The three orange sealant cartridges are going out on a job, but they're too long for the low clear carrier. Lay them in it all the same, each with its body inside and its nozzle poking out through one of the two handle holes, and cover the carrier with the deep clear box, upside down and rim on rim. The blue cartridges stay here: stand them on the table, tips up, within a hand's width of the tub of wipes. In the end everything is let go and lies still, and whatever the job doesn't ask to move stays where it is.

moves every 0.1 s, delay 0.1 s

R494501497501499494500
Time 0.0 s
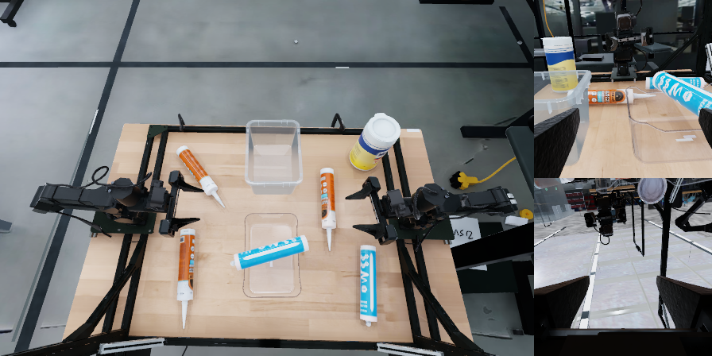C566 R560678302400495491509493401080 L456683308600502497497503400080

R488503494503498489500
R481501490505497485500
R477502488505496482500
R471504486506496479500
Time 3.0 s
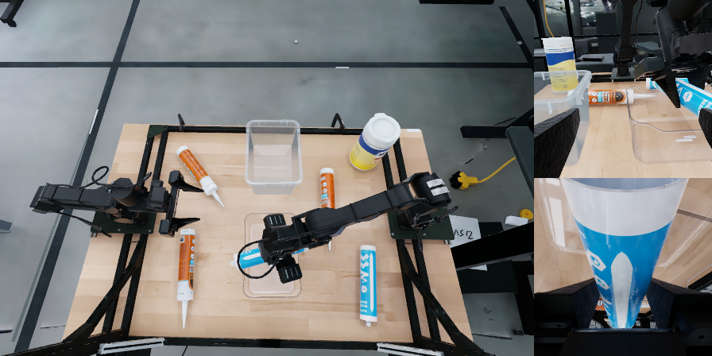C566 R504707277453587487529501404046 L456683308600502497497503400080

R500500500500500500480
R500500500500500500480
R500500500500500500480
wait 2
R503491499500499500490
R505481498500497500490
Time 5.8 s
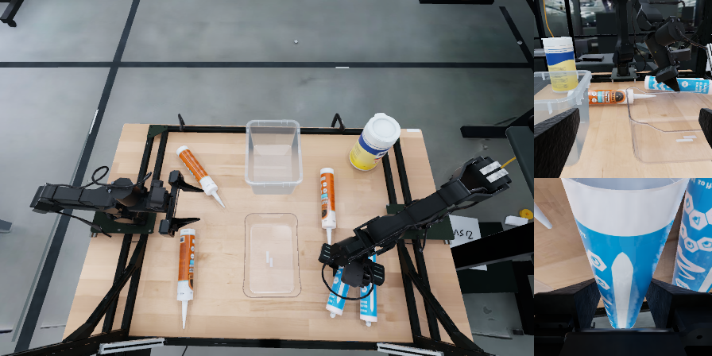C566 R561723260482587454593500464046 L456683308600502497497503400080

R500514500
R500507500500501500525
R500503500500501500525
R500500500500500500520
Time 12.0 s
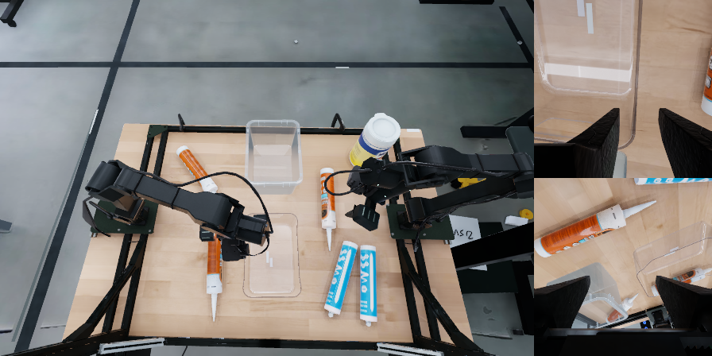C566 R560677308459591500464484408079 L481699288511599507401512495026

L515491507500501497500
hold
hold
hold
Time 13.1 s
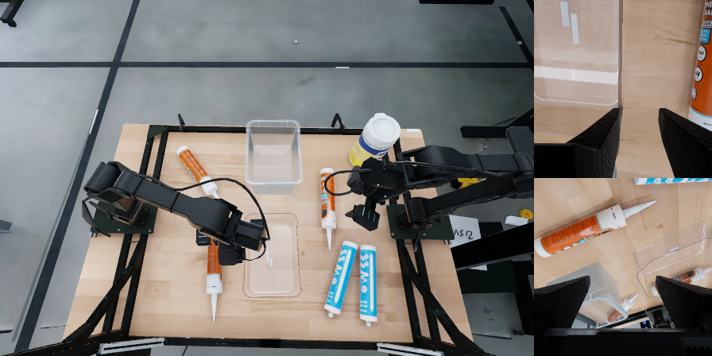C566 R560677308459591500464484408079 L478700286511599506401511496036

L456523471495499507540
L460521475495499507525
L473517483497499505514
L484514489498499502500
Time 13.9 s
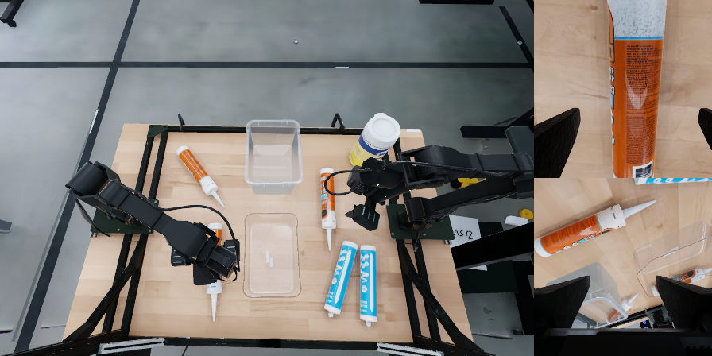C566 R560677308459591500464484408079 L461710275501600499400501493079

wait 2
L500511500
L500523500
L500530500500500501500
L500531501
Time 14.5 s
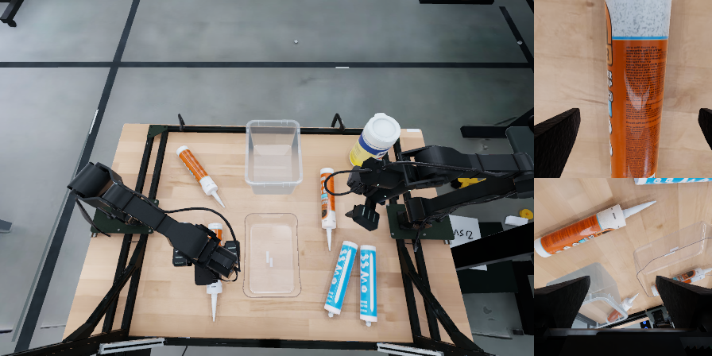C566 R560677308459591500464484408079 L461717275501600499400501493079

L500525500
L500520500
L501511499500500500460
L500504500500500500460
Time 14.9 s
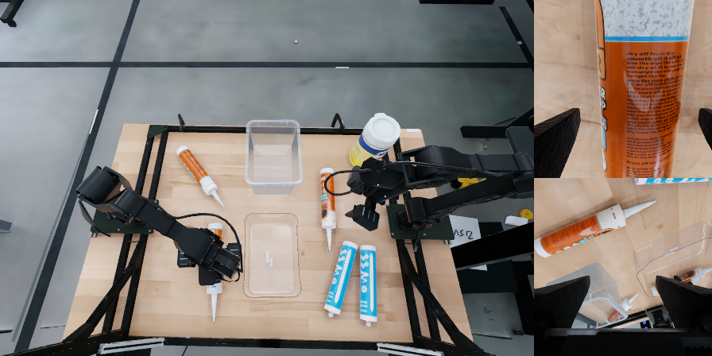C566 R560677308459591500464484408079 L461725275501600499400501493068

L500500500500500500460
L500500500500500500477
L500500500500500500479
L500501500500500500479
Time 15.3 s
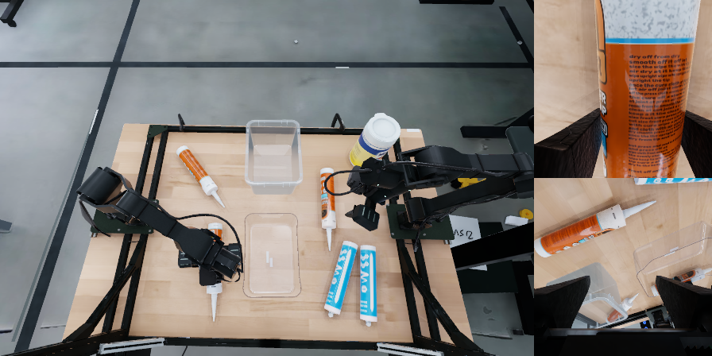C566 R560677308459591500464484408079 L461725275501600499400501493047

L501488500501500499479
L502475500
L518458505503502495490
L530449510505503492490
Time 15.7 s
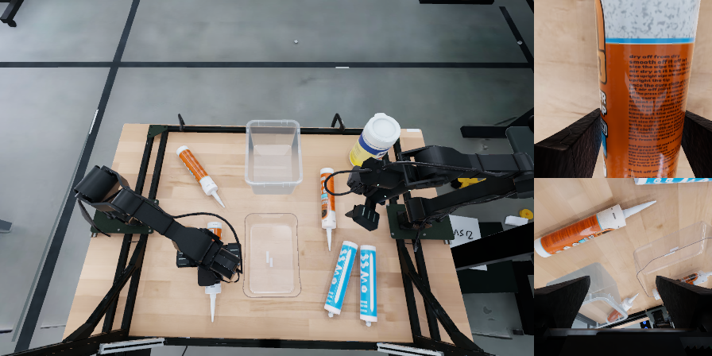C566 R560677308459591500464484408079 L463717276501600500400501494047

L542446519506503491490
L546448526505501492490
L552457533504501492490
L556465535504501492490
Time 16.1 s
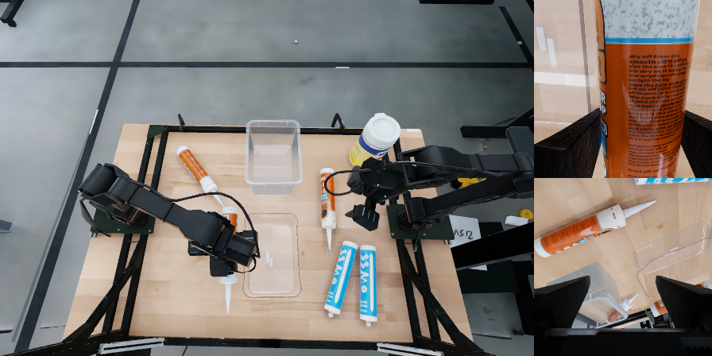C566 R560677308459591500464484408079 L481697285513599507401513498047

L562477530506504492490
L566486526509505491490
L560498513510507491490
L551506503511508492490
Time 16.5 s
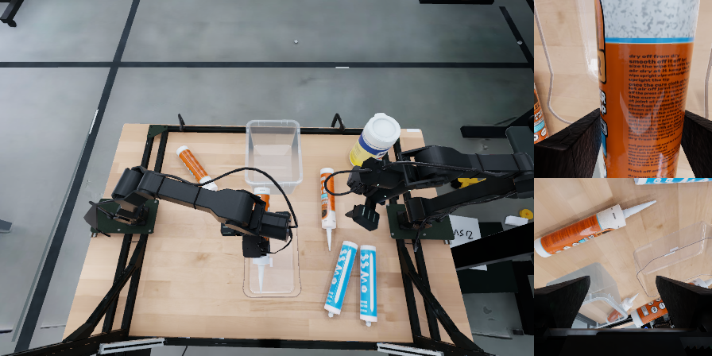C566 R560677308459591500464484408079 L506693296524596516403524507047

L533512496508506495490
L520512495505503497490
L509507497503501498490
L503501499
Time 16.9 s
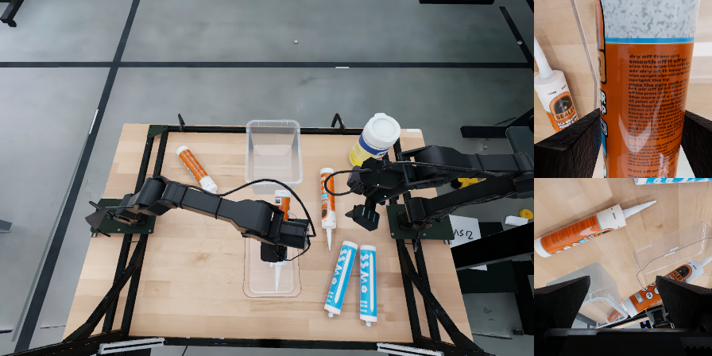C566 R560677308459591500464484408079 L515698294529593522405527515047

L501498501
L501498500
L501498500
L501497500
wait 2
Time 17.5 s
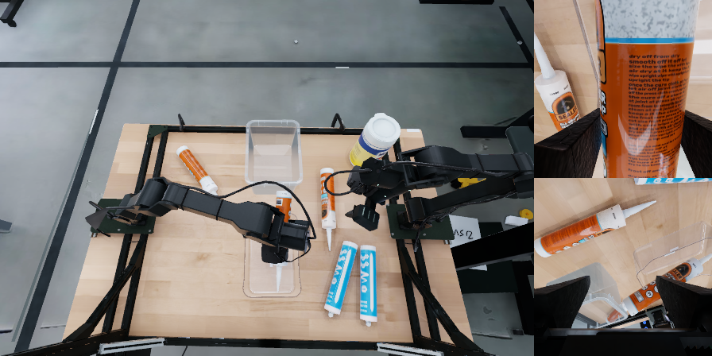C566 R560677308459591500464484408079 L515698294530593523405527515047

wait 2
L500504490
L499508481
L499511474499500500490
L500511474498499500490
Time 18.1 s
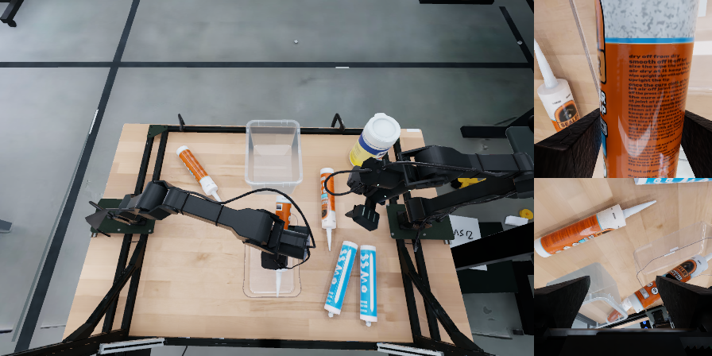C566 R560677308459591500464484408079 L515700288530593523405527515047

L500510474497500500490
L500509474
L501513481493500501490
L502516489488500501490
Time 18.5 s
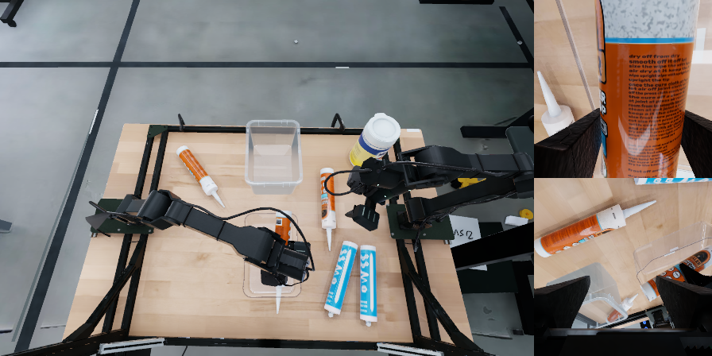C566 R560677308459591500464484408079 L515704278530593519405528514047

L501520496484500502490
L502520498483501502490
L501520498483502502490
L501520497482502502490
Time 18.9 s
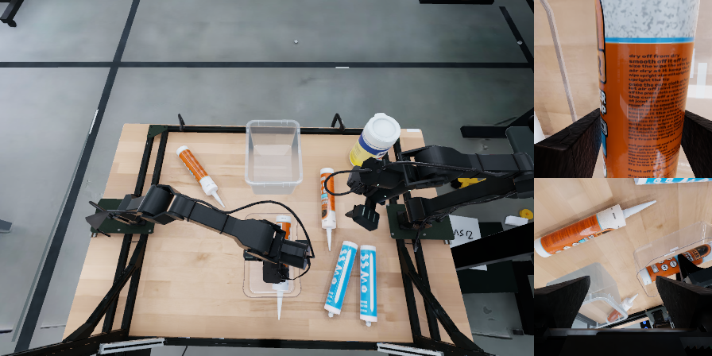C566 R560677308459591500464484408079 L515712277528596497404528507047

L501516496485501501490
L501513496487501501490
L500507497493501500514
L500502499497501500511
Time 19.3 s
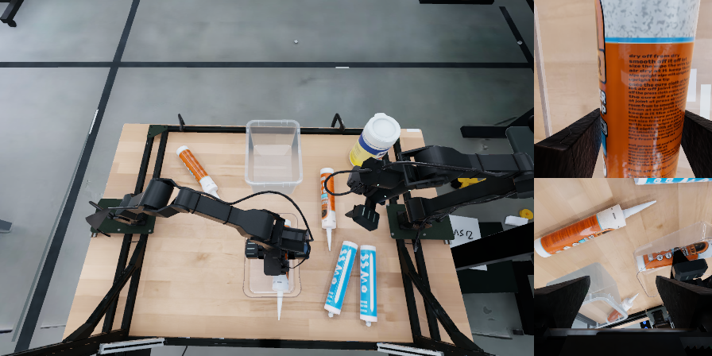C566 R560677308459591500464484408079 L516717276527594479404528503047

L500501500500500500509
L499502500
L499503500
L499502500
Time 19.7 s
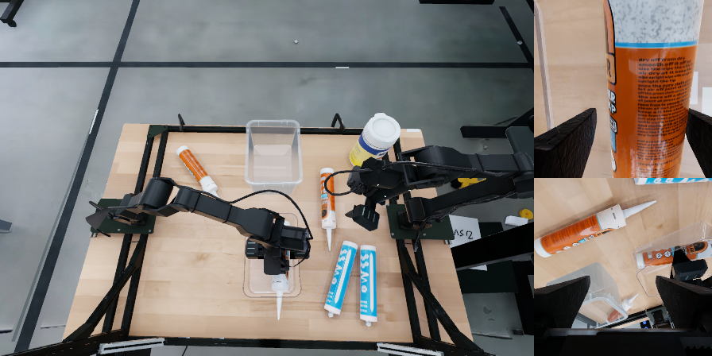C566 R560677308459591500464484408079 L516716276528594480404529503057

L499502500
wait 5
L496487503
L492475506
L488464509499497500500
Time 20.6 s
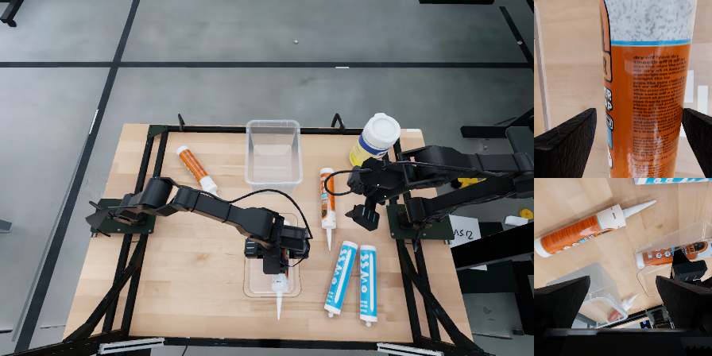C566 R560677308459591500464484408079 L514712277527594480404528503057

L485462510498494500500
L475464514494482501500
L468466518491472501500
R499506505498507498500 L462469520488464500508
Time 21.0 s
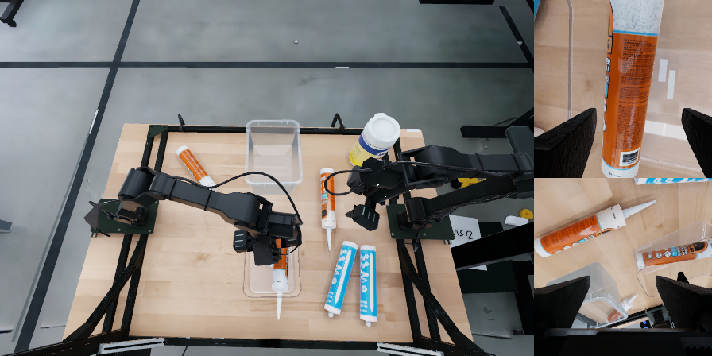C566 R560677308459591500464484408079 L505697282530593480406526480057

R499512510496514496500 L460470521487462499508
R498523519492525491500 L459471521486462498511
R497530525490532489500 L459470521485462497507
R496535530489538487500 L459470522484462496510
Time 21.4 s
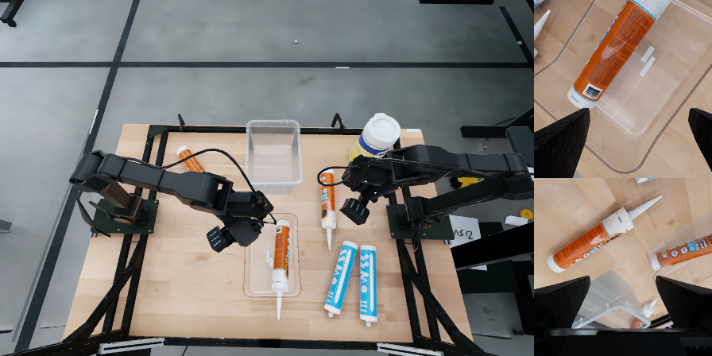C566 R560685315470595503436482425079 L489685291543589483430520431070

R496536530490539487500 L459470522484463495507
R497538530491539487500 L460470522482463494508
R497538530492540487500 L459470522481464493500
R497535527494536488500 L460472521480465493500
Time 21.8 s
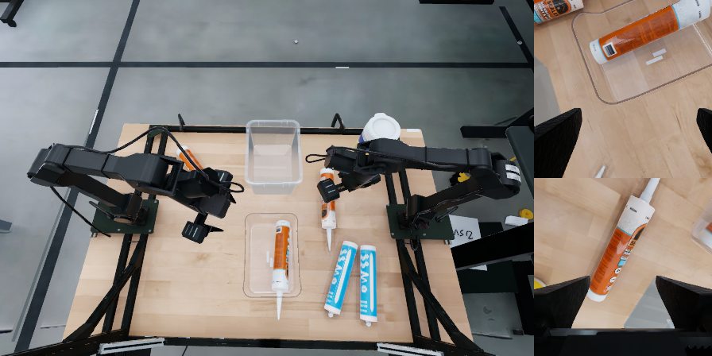C566 R559700327490599502405491471079 L473672299558581489476504403079

R497531524495531489500 L460474521480465494500
R498524516497520493500 L466477517481470493500
R499520509498512496500 L470481515483475494500
R499511503499505499500 L479487511488483495500
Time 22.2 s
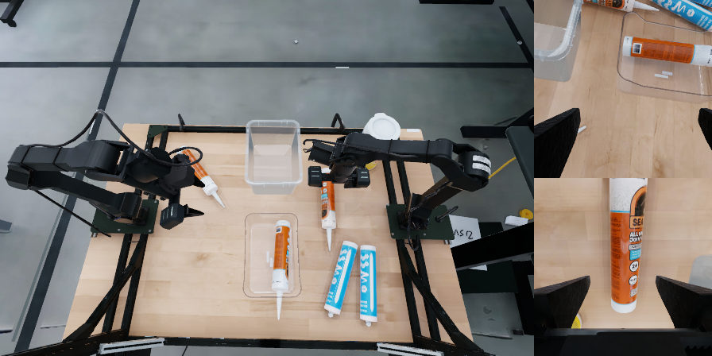C566 R558711334502600499400502503079 L459662307568573496517479404079

R500504502 L486491508492488497500
R500500500 L494496503496495498500
L498498501
hold
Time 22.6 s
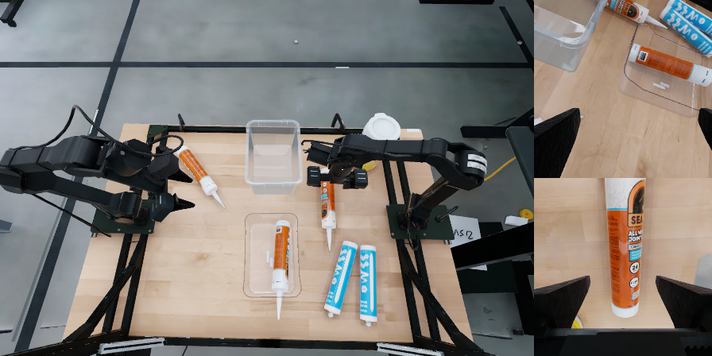C566 R558712334502600499400502505079 L455660309571571498526471408079

hold
hold
R500512500
R500524500
R500531500
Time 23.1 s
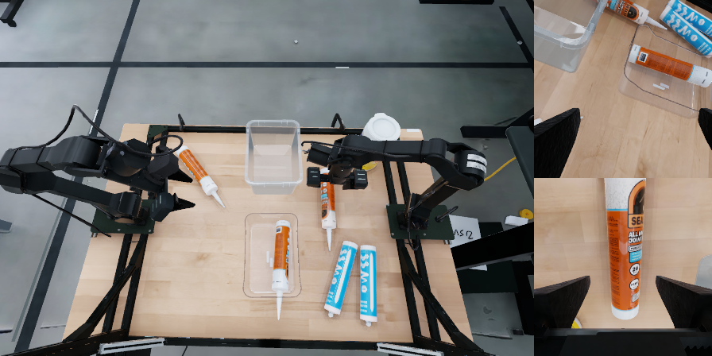C566 R558716334502600499400502505079 L455660309571571498526471408079

R500530500
R500525500
R500520500
R500510501500500500460
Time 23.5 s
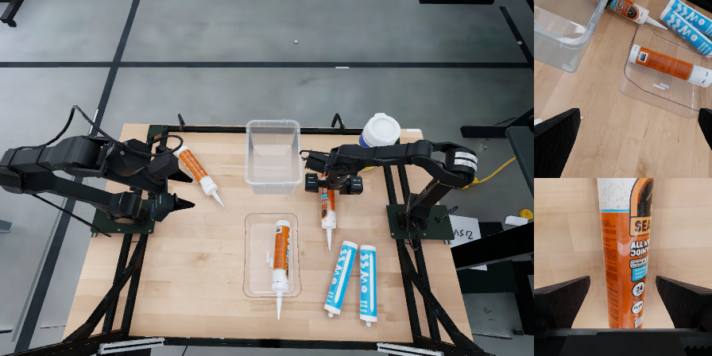C566 R559726334502600499400502505079 L455660309571571498526471408079

R500504500500500500460
R499501500500500500460
R500501500500500500478
R501501500500500499479
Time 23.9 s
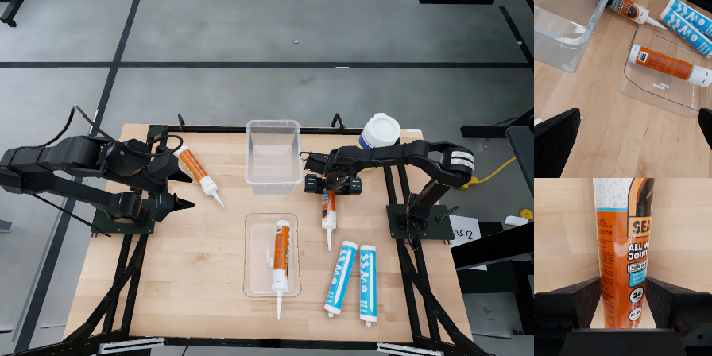C566 R558727334501600499400501505046 L455660309571571498526471408079

R500500500500500500479
R500487499500500500479
R501474499501500500490
R495454490505502508490
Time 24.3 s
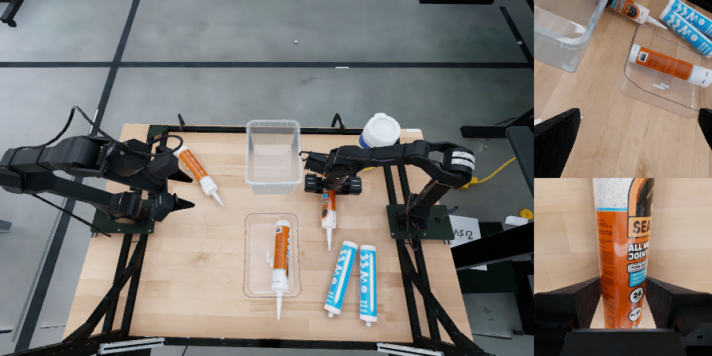C566 R559723334502600499400502504046 L455660309571571498526471408079

R491442482509504514490
R475439475511506517490
R462441472510508516490
R449450471508507511490
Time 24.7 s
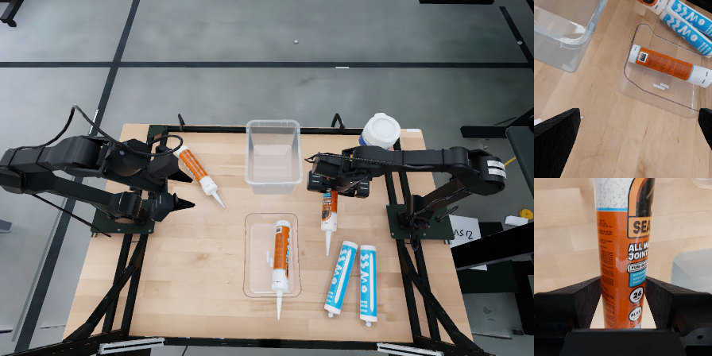C566 R550700325483598513402482510046 L455660309571571498526471408079

R443458472506505506490
R439472474506500501490
R437482474505497500490
R435496473505491499490
